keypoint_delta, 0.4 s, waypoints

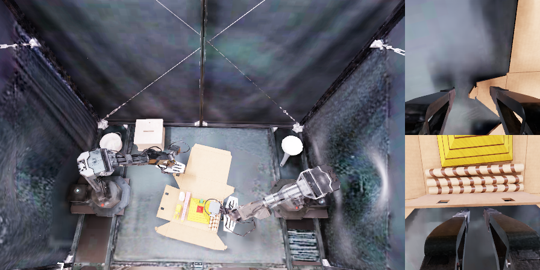R 126 1176 129, -30 95 8, 24 0 97, 15. L -134 1231 351, 13 99 -3, 96 -13 -24, 46. Camera 1250, 2 90 43, 100 -2 0

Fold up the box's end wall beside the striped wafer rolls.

R494494501494498494495498503 L500500500504500499496501501
